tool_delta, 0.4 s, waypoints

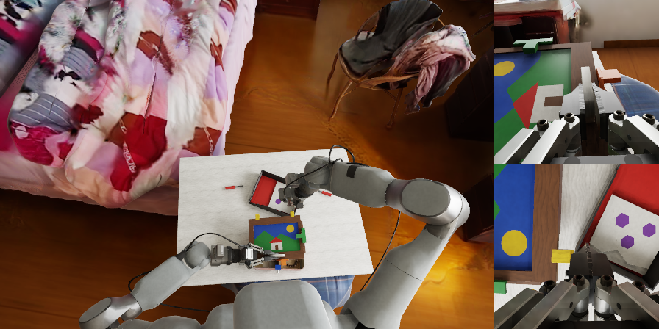R 156 1195 407, -19 98 -1, -7 0 100, 0. L 101 1236 222, 97 24 3, 3 2 -100, 8. Camera 1391, -1 90 44, 100 1 0

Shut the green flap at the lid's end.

R500500500500500500500 L487517509495488501492
